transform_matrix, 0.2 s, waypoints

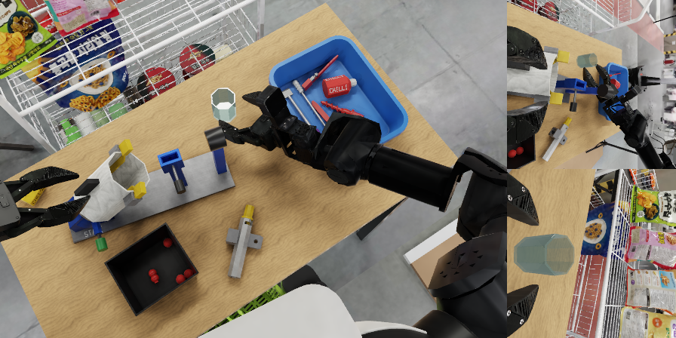R 594 -250 48, 85 21 -48, 24 -97 0, 79. L 526 110 258, -4 -84 -54, -100 4 0, 43. Camera 137 6 1077, 28 -19 -94, -57 -82 0
right matrix: 0.465 0.244 0.851 0.594 0.121 -0.970 0.211 -0.250 0.877 0.005 -0.480 0.048; gripper: 0.079
left matrix: -0.025 -0.999 -0.036 0.526 -0.536 0.044 -0.843 0.110 0.844 -0.001 -0.536 0.258; gripper: 0.043

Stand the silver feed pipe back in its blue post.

right matrix: 0.471 0.248 0.846 0.570 0.121 -0.969 0.217 -0.254 0.874 0.000 -0.487 0.061
left matrix: 0.076 -0.997 0.028 0.489 -0.432 -0.058 -0.900 0.080 0.899 0.056 -0.435 0.266; gripper: 0.045
